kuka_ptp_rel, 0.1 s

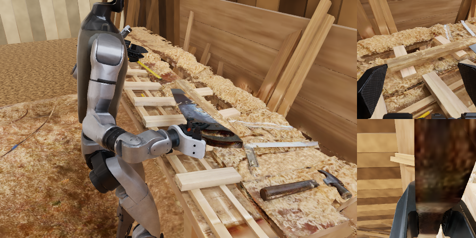R joints 6 -14 -56 5 109 76 -2, 232 -258 136, 94 32 -9, -8 -4 -100, 17. L joints 17 18 73 -37 -21 45 -83, 162 280 204, 89 -37 -26, -37 -93 6, 82. Camera -47 -940 560, 25 85 -47, 96 -28 0

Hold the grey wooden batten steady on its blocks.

R: PTP_REL {A1 0.00, A2 -0.01, A3 0.01, A4 0.00, A5 0.05, A6 -0.01, A7 0.02}
R: GRIP(0.0)
